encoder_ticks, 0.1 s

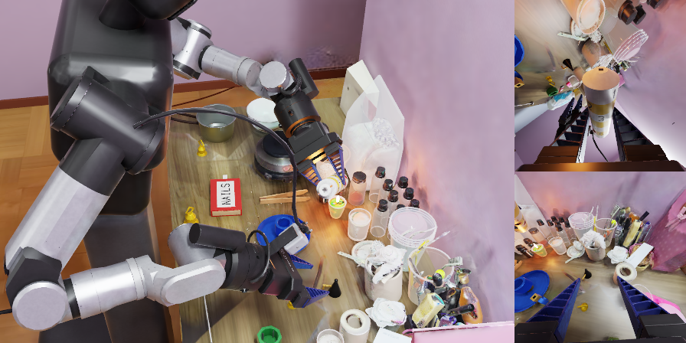R joints 30 -32 7 -134 -18 31 -84, 330 -247 132, 84 20 -50, 24 -97 1, 70. L joints -31 37 -35 -96 94 38 7, 406 -55 192, 29 -87 -39, 81 2 58, 40. Camera 104 -983 1110, 11 73 -67, 99 -14 0
2384,1682,2127,523,1838,2396,1088,70,1699,2467,1653,956,3113,2479,2122,40

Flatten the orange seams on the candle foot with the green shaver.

2473,1708,2144,566,1857,2253,1055,70,1699,2467,1653,956,3113,2479,2122,0
